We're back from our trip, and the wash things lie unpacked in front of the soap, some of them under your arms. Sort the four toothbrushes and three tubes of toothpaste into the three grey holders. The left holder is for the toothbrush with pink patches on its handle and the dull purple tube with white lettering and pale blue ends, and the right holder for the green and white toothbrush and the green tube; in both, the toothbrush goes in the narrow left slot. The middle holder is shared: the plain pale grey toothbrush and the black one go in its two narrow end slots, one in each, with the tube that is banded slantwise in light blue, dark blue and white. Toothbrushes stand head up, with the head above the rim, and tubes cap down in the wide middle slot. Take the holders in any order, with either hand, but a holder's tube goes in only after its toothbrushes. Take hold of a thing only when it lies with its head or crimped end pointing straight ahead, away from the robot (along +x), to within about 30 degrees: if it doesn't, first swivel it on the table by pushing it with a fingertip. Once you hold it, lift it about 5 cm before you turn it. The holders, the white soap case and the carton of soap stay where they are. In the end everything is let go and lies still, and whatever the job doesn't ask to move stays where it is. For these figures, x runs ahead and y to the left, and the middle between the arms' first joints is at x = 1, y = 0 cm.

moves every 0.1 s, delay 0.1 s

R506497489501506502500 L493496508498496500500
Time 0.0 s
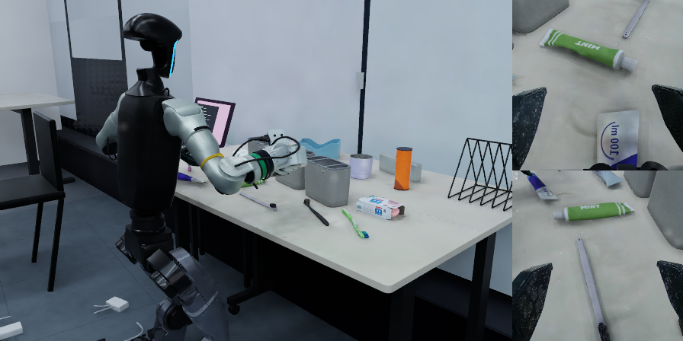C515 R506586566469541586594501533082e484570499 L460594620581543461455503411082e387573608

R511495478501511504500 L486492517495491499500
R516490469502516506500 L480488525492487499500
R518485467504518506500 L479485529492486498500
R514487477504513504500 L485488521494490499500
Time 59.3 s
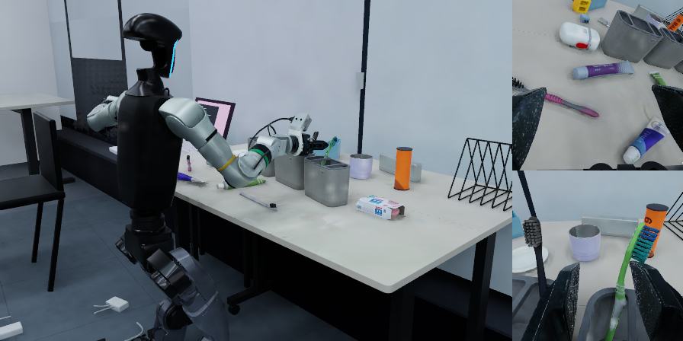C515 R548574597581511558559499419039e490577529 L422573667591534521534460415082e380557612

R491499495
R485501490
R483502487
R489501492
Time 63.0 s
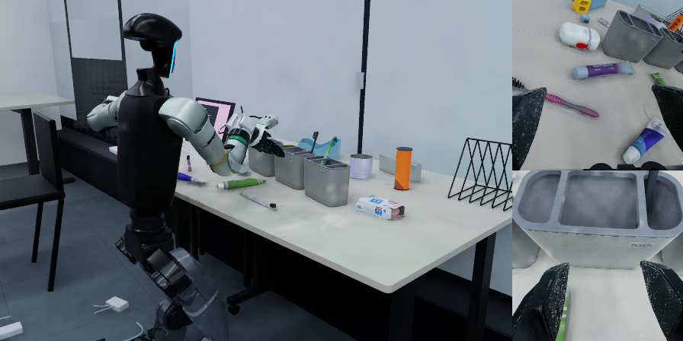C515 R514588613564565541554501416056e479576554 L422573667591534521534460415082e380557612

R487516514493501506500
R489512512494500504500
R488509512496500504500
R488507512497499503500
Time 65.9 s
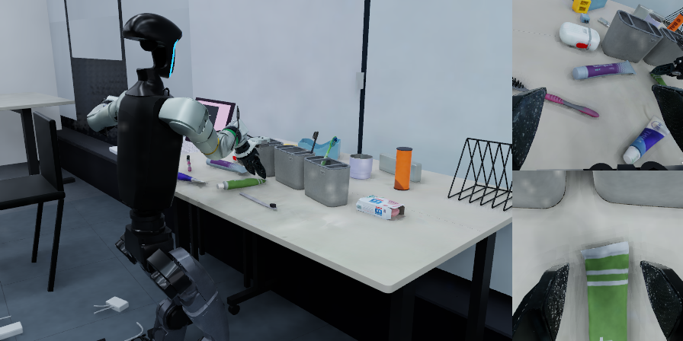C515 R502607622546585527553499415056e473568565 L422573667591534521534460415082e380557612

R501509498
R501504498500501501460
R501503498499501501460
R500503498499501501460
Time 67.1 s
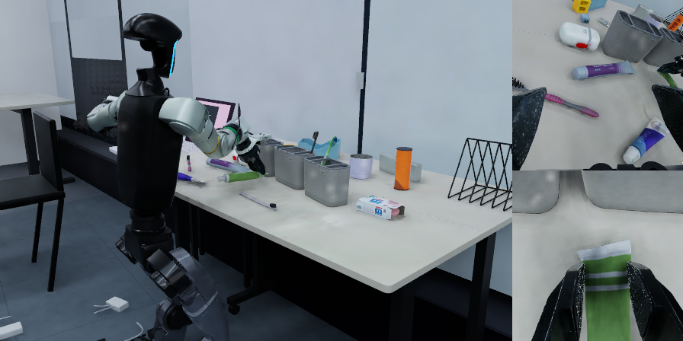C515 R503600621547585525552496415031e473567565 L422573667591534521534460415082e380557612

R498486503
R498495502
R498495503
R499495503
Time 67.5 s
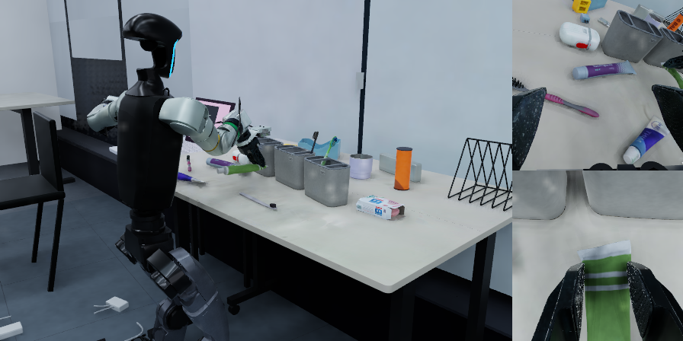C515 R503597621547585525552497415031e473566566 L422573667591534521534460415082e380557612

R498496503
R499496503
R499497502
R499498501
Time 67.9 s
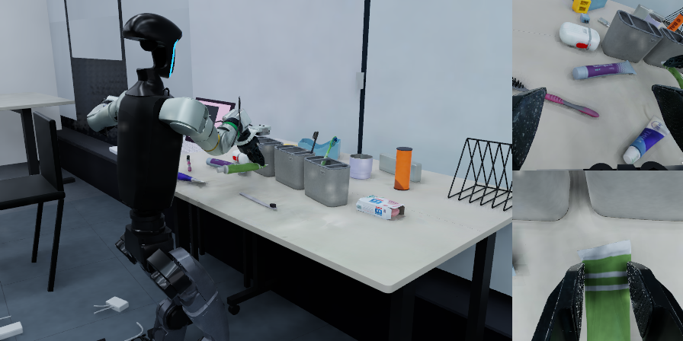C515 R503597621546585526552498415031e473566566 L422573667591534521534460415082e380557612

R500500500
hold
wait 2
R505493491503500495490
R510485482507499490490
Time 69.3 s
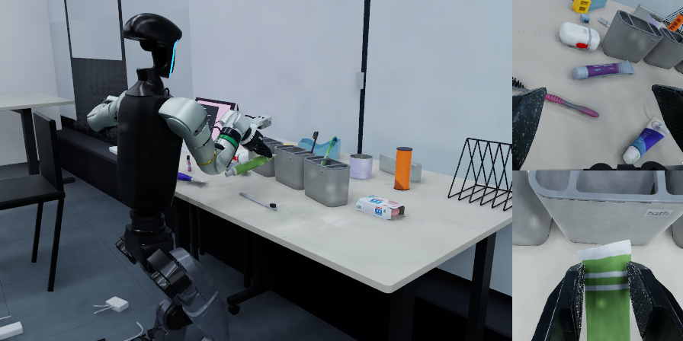C515 R510586608564566540552500415031e472578556 L422573667591534521534460415082e380557612

R509480478510497488490
R513475470513497484490
R512471471514497484490
R512470472514496484490
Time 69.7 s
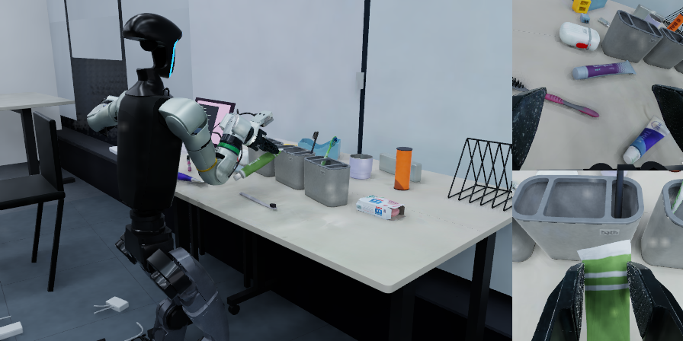C515 R515578598573548548554502416031e474583546 L422573667591534521534460415082e380557612

R513472471514497484490
R514473470515498484490
R516472469515499484490
R518470468515500484490
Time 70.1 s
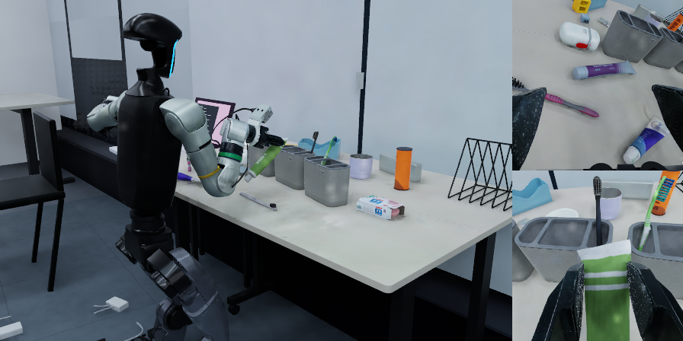C515 R517570590576528559560504420031e477585533 L422573667591534521534460415082e380557612

R518471469515500485490
R518473469514501486490
R513481479509502490490
R509488488505503495490
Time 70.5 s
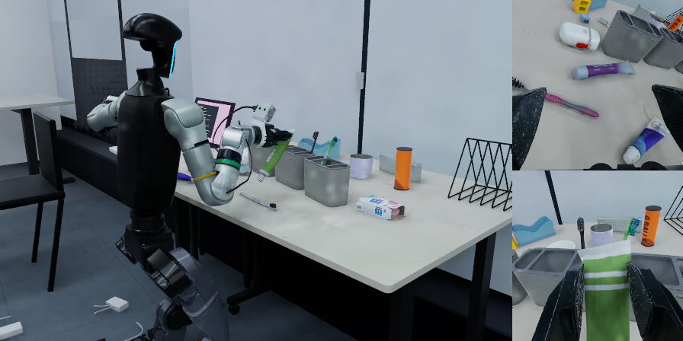C515 R521563581577507564563507423031e476586519 L422573667591534521534460415082e380557612

R506495494501503498490
R506499493500503499490
R505501494
R505501494
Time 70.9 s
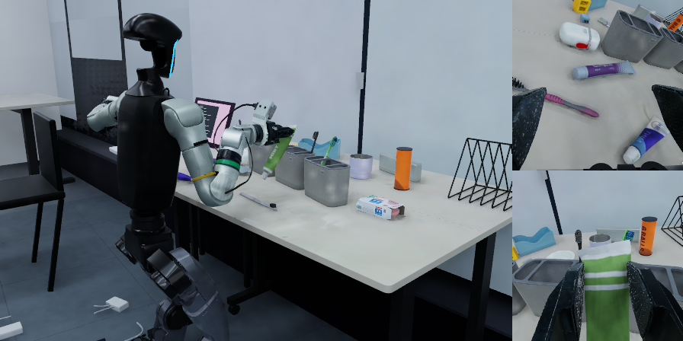C515 R522560580577503564563508423031e476585517 L422573667591534521534460415082e380557612

R504501495
R503502497
R502501498
hold
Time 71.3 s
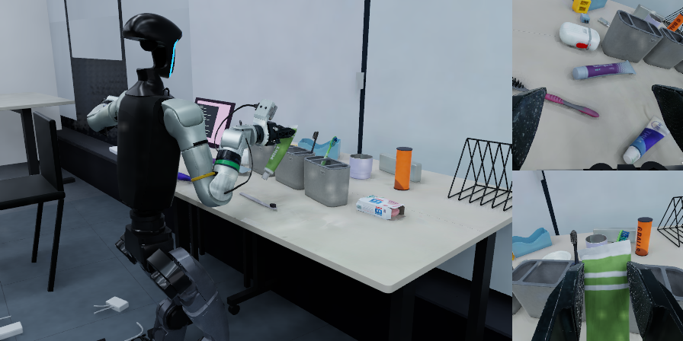C515 R523560579578502562562508422031e476585517 L422573667591534521534460415082e380557612

hold
hold
hold
R511485502502502495490
R523468505505504489490
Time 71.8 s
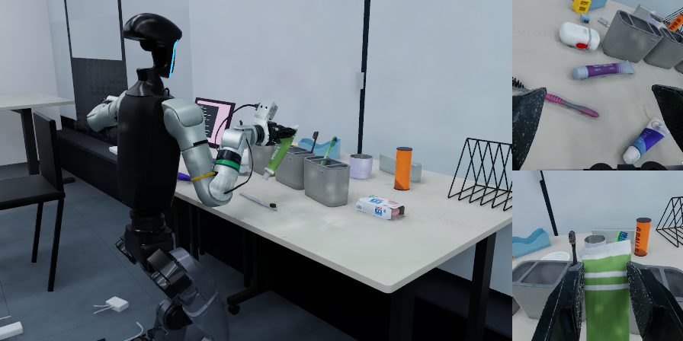C515 R524559579579502562561507421031e478585518 L422573667591534521534460415082e380557612

R536454506509507484490
R541451505510509482490
R543459506510509481490
R543467506510509480490
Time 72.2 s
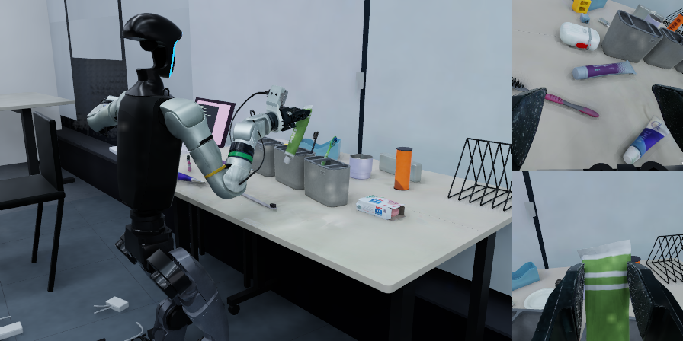C515 R538543582581478554556504417031e485581524 L422573667591534521534460415082e380557612

R541479505509509482490
R536484506508507484490
R526497505505504489490
R518506504503502492490
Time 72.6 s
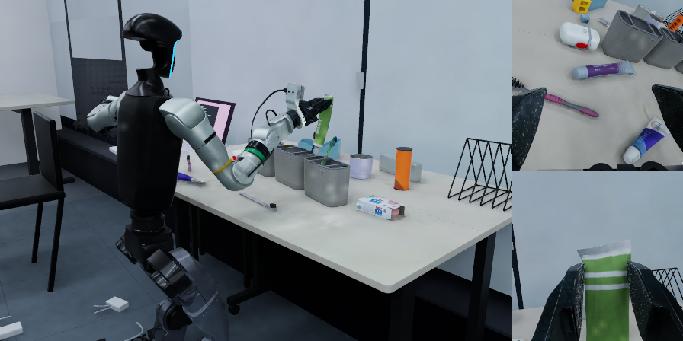C515 R550540583581462544549503413031e488579529 L422573667591534521534460415082e380557612

R508517503502501496490
R502521502501500497490
R498524502
R498526502
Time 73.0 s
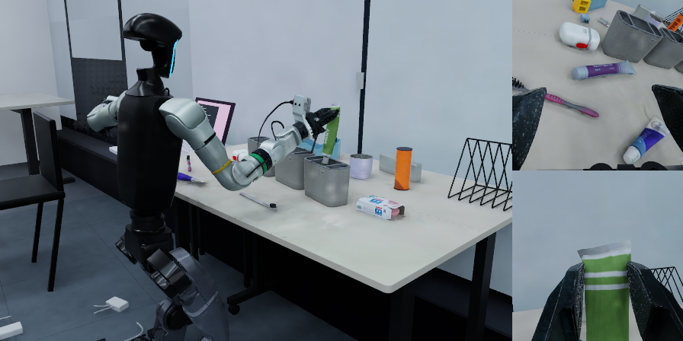C515 R554550583581459542547503412031e486580531 L422573667591534521534460415082e380557612

R497529503501499499490
R496531502
R496528502500499499475
R496523502500499498476
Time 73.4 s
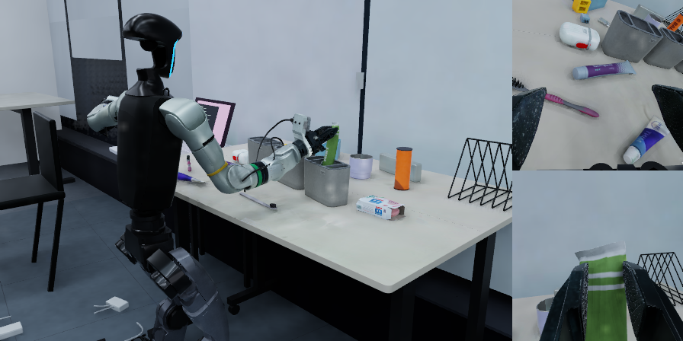C515 R554562583582461542547504412023e484582532 L422573667591534521534460415082e380557612

R496510503500499498478
R497504504
R497495504501499498540
R498496504501499499540
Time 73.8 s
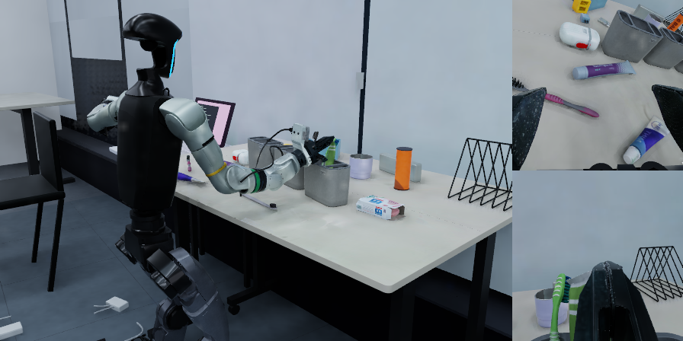C515 R554566582581460542547503412005e483583533 L422573667591534521534460415082e380557612

R498496504501499499534
R498495504500499499515
R498496504500499499505
R498496504
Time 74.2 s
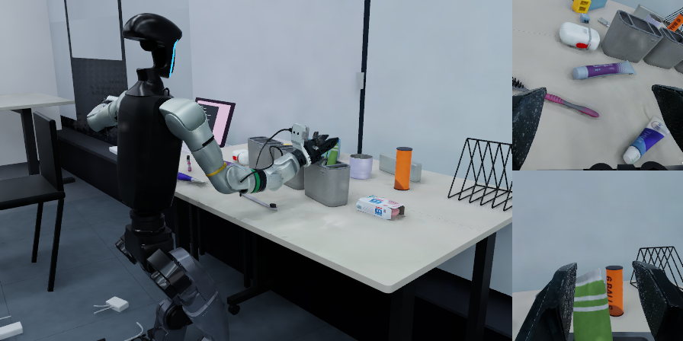C515 R553566583581459543548503412044e483583533 L422573667591534521534460415082e380557612

R500498501
hold
R491497496
R484495492
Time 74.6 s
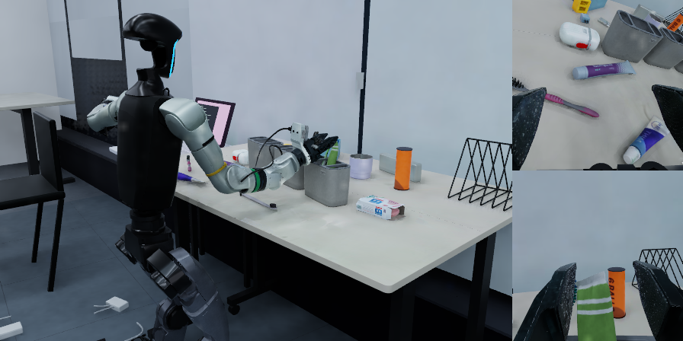C515 R553565584581459543548503412044e482583533 L422573667591534521534460415082e380557612

R481494490
R488495493
R491496494
R491498494
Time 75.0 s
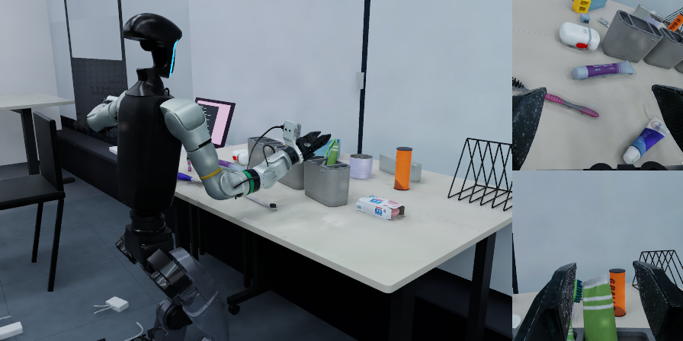C515 R547563581580459543549503413044e479585528 L422573667591534521534460415082e380557612

R491500493
R492499494
R493500494
R493500494
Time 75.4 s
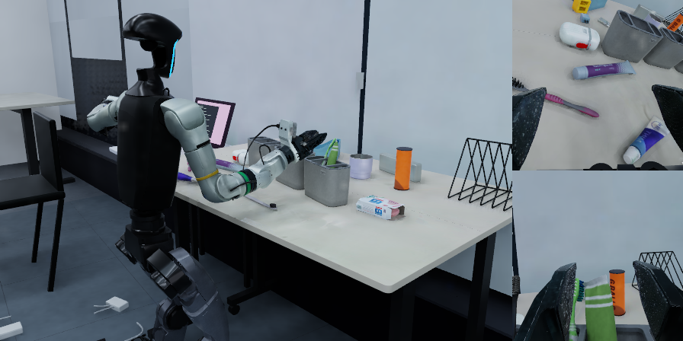C515 R544562580580458543549503413044e477586526 L422573667591534521534460415082e380557612

R493500494
R495501495
R498502496
R500503497
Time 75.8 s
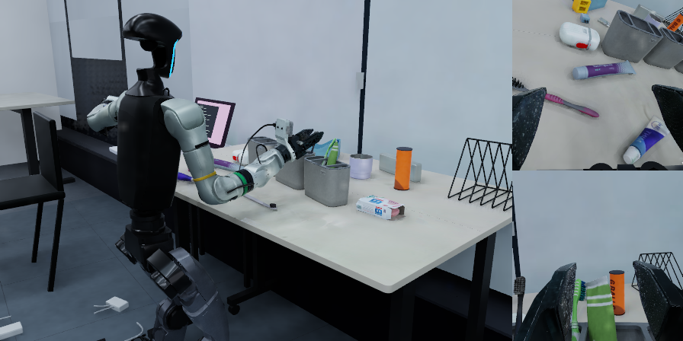C515 R542561579580458543549503413044e475587524 L422573667591534521534460415082e380557612

R500504497
R500504497
R501504497
R501502498
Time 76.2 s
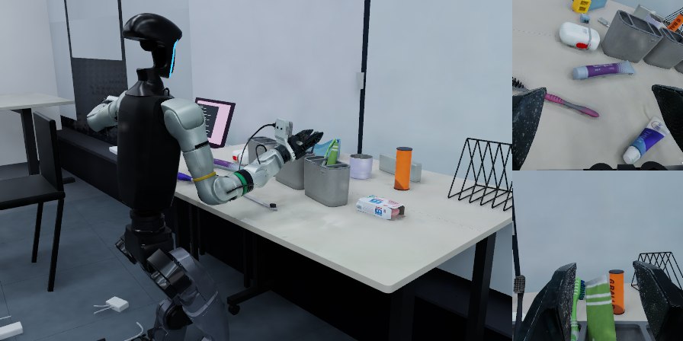C515 R542561578580458543549503413044e475587524 L422573667591534521534460415082e380557612

R501502499
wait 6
R498501493498497502500 L510504489501504502495
R497502487496494504500 L521507478503508504495
R496500487496492505500 L525506475504510504500
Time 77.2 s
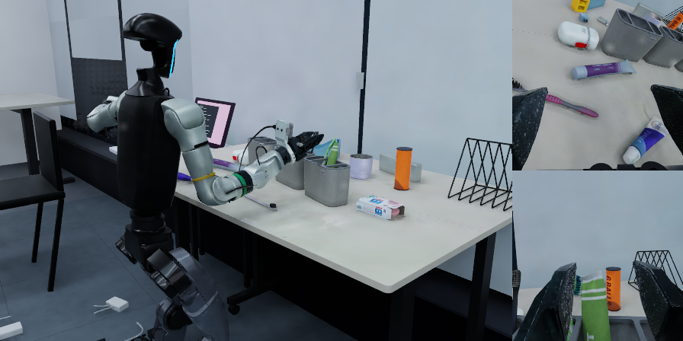C515 R542563575580462546550499413044e474586520 L424574664591536518532463413078e380558611

R496499487497491506500 L526506474505511504492
R496500484496490506500 L528508473505512505492
R496501481495490507500 L530509469505513505500
R497499488498493505500 L520506478503509503500
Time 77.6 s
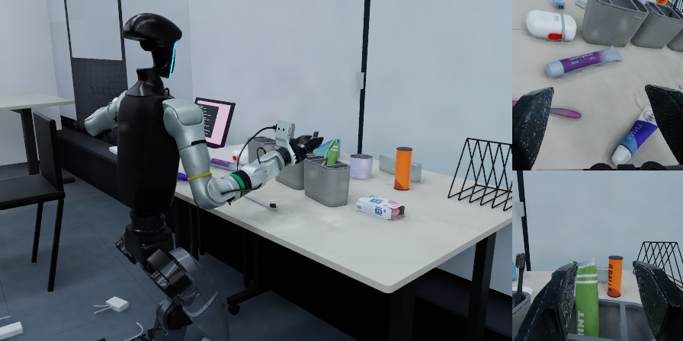C515 R540564569577471557559496419044e473584511 L434577655591541508521470407070e379560609

R497499488498493505500 L520507478503508503493
R497500484497492506500 L523508476503509504493
R497501479495491507500 L528510470504512505500
R498499487498494505500 L520506479503508503500
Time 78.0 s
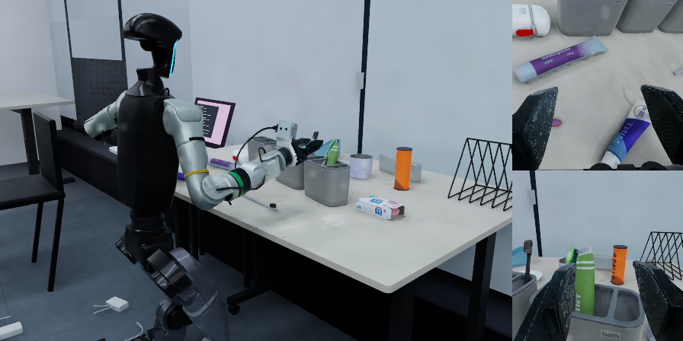C515 R539565564573480565566496425044e472580503 L442579646589546499512475404064e379562609

R498498486497494505500 L520507479503508503494
R497500483496492506500 L523508476503510504494
R497501479495491507500 L528510470504512505500
R499498485498494505500 L519507479503508504500
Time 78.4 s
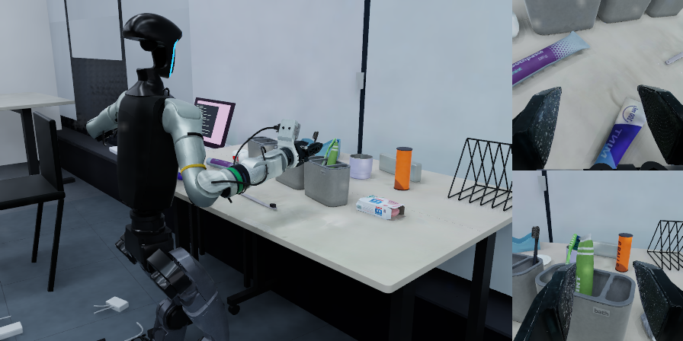C515 R537567559567489573573496432044e472576496 L450582639586550491501480402058e381563610

R499497484498494504500 L519507478503508504495
R498499481496493505500 L523508475503510504495
R498501477494492507500 L528510469504513505500
R500498483497495505500 L518509478502508504500
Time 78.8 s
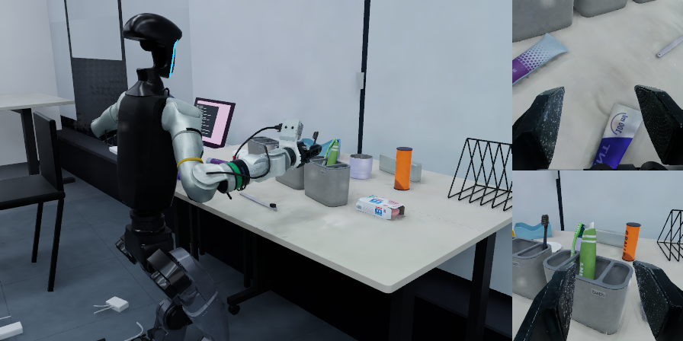C515 R536568553561498580580496439044e471570491 L458583630582554484490485402054e384563614

R500497483498495505500 L517510478502508505500
R499498481497494505500 L522510476503509505500
R499500476494492506500 L527511470504512506500
R501497482497495504500 L517511477502508505500
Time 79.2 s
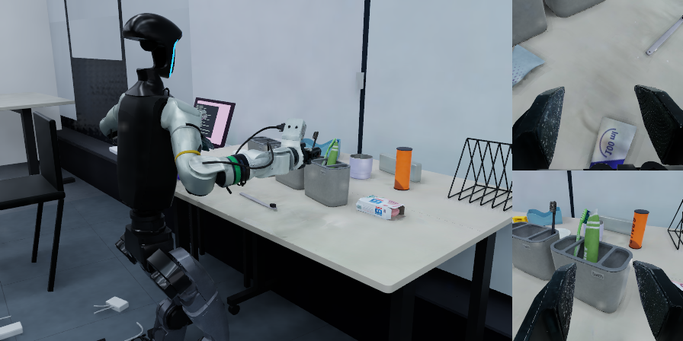C515 R534569548553507585585498447044e470565487 L466585623578559477479490403054e390563618

R501497484498496504500 L516512477502508506500
R500497484498495504500 L520512475503510506500
R499498480496494505500 L526512469504512506500
R501496485498497503500 L515513477502508506500
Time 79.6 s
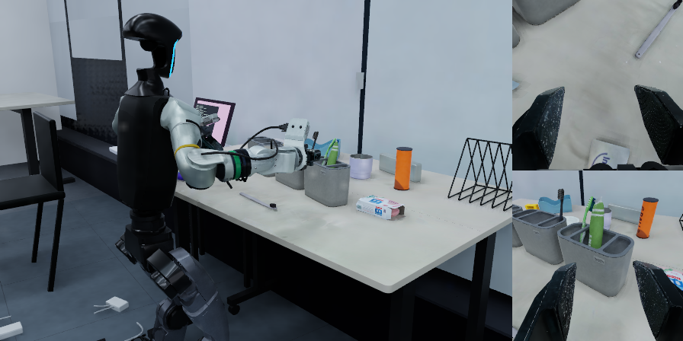C515 R533569543545514588589500454044e471562486 L474588614572564471468493405054e399564623

R502495491 L515513478503508506500
R503494495 L520512476504510506500
R503495496 L527511471505512506500
R503495496 L516512483504507506500
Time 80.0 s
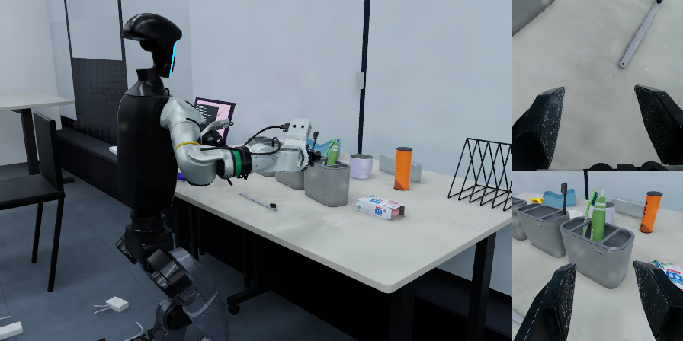C515 R533569542544516588589501455044e471560485 L481590605564568465457494410054e411566625

R503495496 L516513483504507506500
R502496497 L521511480505508505500
R501498498 L525509477506510504500
L518510483506508505500
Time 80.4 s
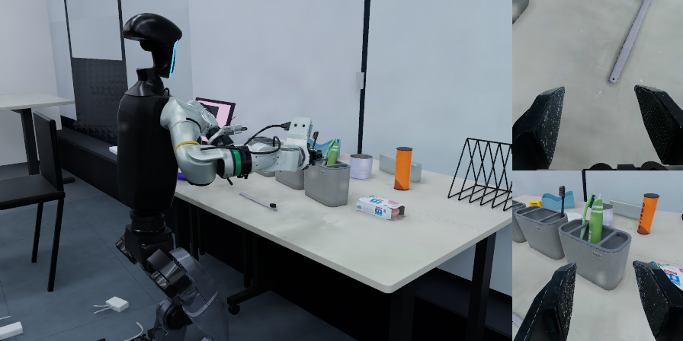C515 R534568541545515588589501454044e471560485 L488594597556573461448495415054e423567625

L515508487505506504500
L514505488504506503500
L514503489503505501500
L512502492503504501500
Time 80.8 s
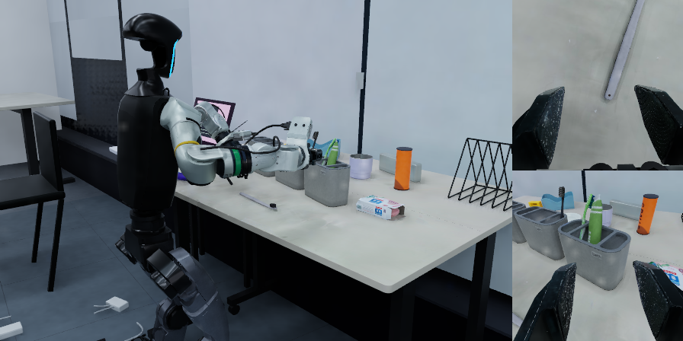C515 R534568541545515588589501454044e471560485 L492597593549578461442495418054e432566623

L511500492503504500500
L511498493503504499500
L511498493503503499500
L511498493502503499500
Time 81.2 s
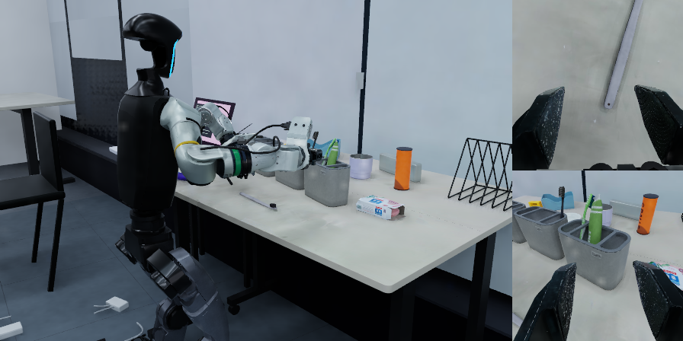C515 R534568541545515588589501454044e471560485 L494598590546579460440495420054e436566622

L511498493502503499500
L508497496502503499500
L507496497502502498500
L506495498502502497500
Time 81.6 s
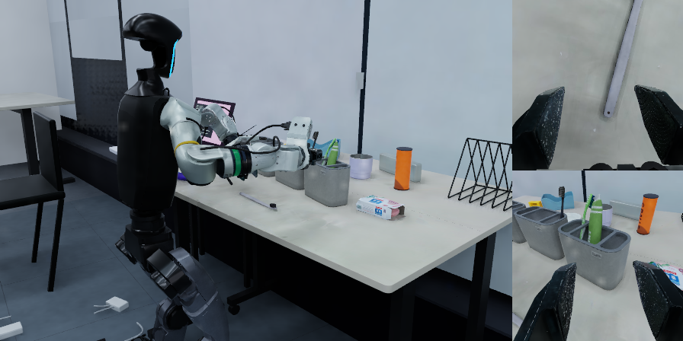C515 R534568541545515588589501454044e471560485 L495599589544580460438495422054e438565621

L506495499502501497500
L506494498501501497500
L505494498501501497500
L504495499
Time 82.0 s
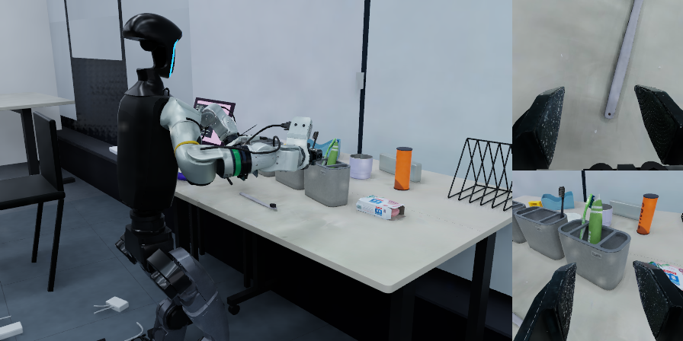C515 R534568541545515588589501454044e471560485 L496599589545580460438496422054e438565621

L503497499
L502497499
hold
hold
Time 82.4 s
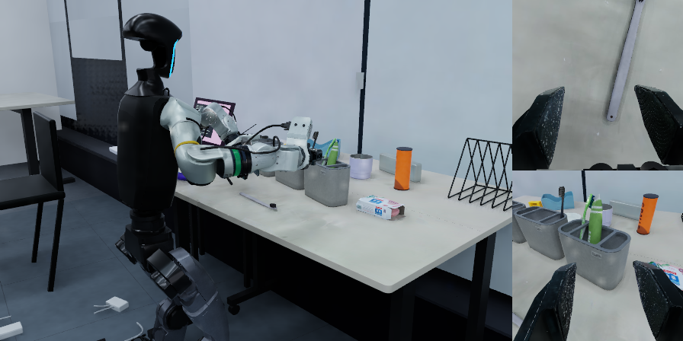C515 R534568541545515588589501454044e471560485 L497598589546579460437497422054e439564621

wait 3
L500502500503503503484
L501504499506505506484
L501508500509507510473
L499511502510508513481
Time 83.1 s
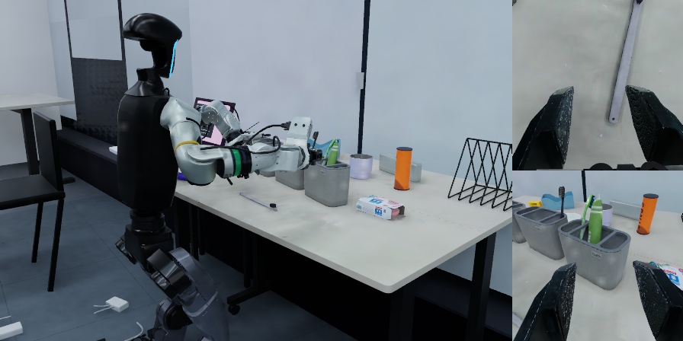C515 R534568541545515588589501454044e471560485 L498597588541583462432499426030e443561620

L498514503511509514476
L498517504512508514485
L498519503508505509488
L499519505504501505500
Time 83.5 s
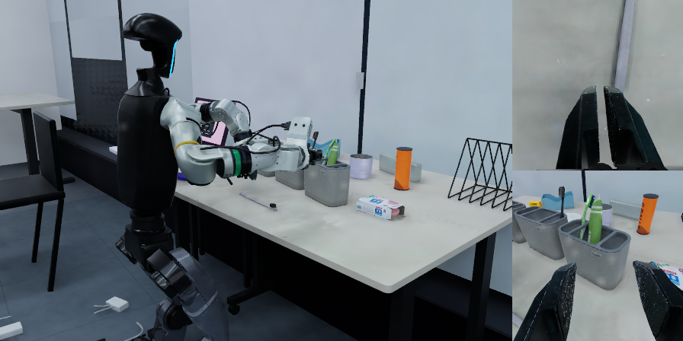C515 R534568541545515588589501454044e471560485 L498600587526591468425498433002e449556618

L499516504
L500513503
L500511503501500501500
L500511502
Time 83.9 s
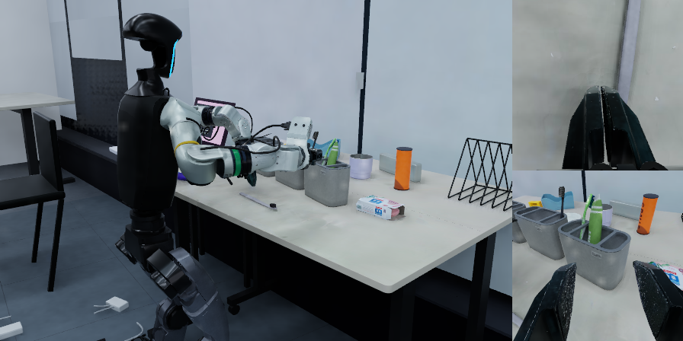C515 R534568541545515588589501454044e471560485 L498605588523592470425497434000e450557617

L499511502
L499510502
L500507502
L500504502
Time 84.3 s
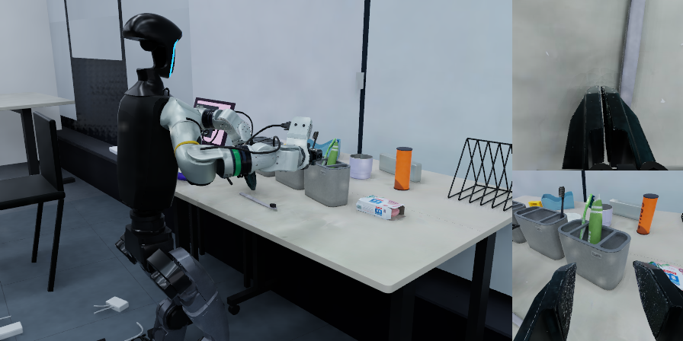C515 R534568541545515588589501454044e471560485 L498608588523593470425497434000e449558616

L499503502
L499503502
L499502501
L500502502
L500502502
L499502501
hold
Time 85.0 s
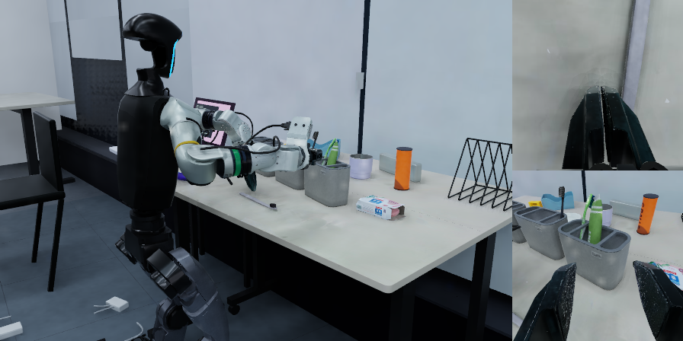C515 R534568541545515588589501454044e471560485 L498608589522593470425497434000e449559616

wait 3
L500502500
L500505500
L500507500
L501507500
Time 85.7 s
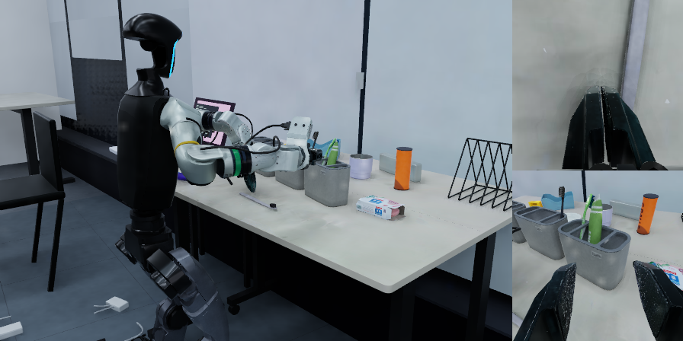C515 R534568541545515588589501454044e471560485 L497610588522593470425497434000e449559616

L501507500
L501507500
L501507501
L500500500
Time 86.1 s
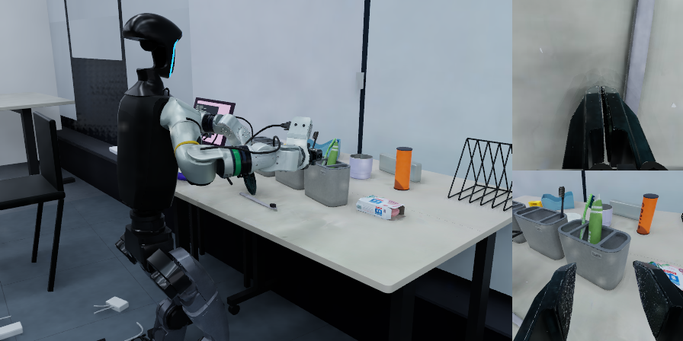C515 R534568541545515588589501454044e471560485 L498611588523593470425497434000e449560615

L500500500
hold
hold
hold
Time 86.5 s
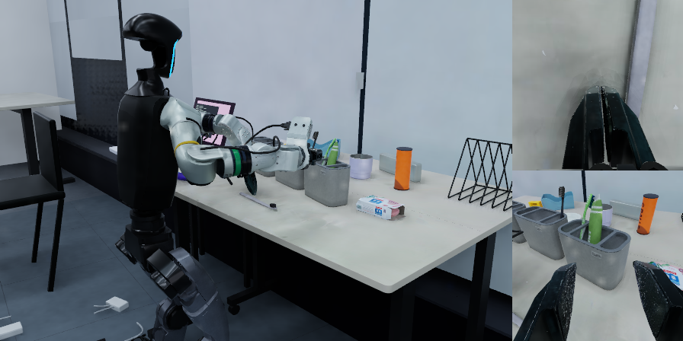C515 R534568541545515588589501454044e471560485 L498611588523593470425498434000e449561615

L499501501
L498501502
L490501496
L482501490
L476500484
L473501479
L475501476
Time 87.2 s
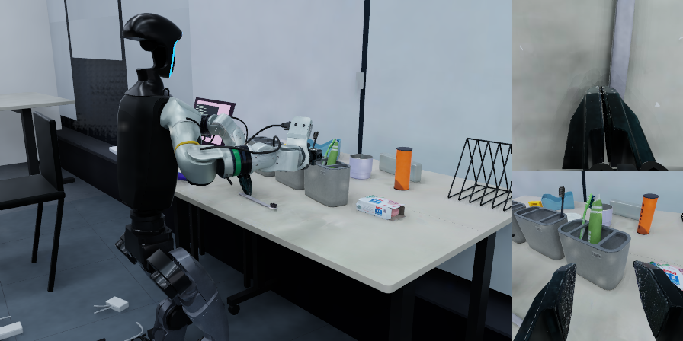C515 R534568541545515588589501454044e471560485 L492611584525593472425500434000e447564615

L477500474
L480501471
L483501470
L489501470e507511480
